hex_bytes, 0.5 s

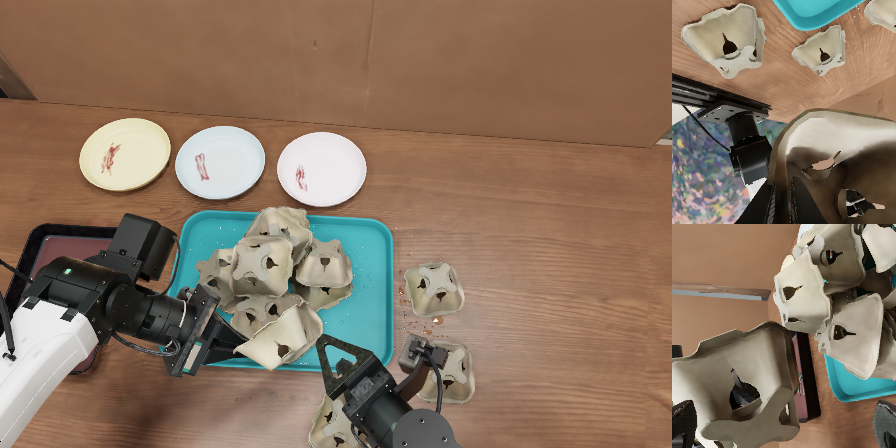R 11 623 143, -61 29 74, 30 95 -12, 85. L -104 635 157, 78 61 -13, 43 -37 82, 8. Camera 847, 2 88 47, 100 -2 0

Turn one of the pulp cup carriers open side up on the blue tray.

7639BC7893DD6906F015F8D06F47AB8598B7C56FFF
